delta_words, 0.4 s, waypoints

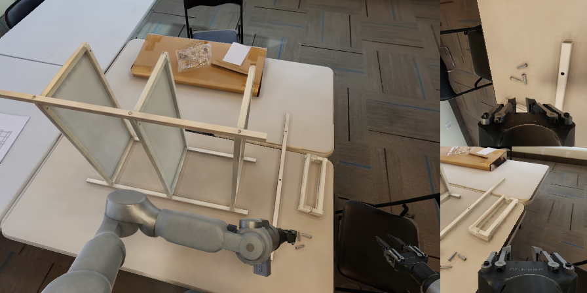R 508 826 193, -11 62 78, 99 0 15, 38. L 245 890 223, 59 76 27, -81 53 27, 19. Camera 1000, 0 84 54, 100 0 0

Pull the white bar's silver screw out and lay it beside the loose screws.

done
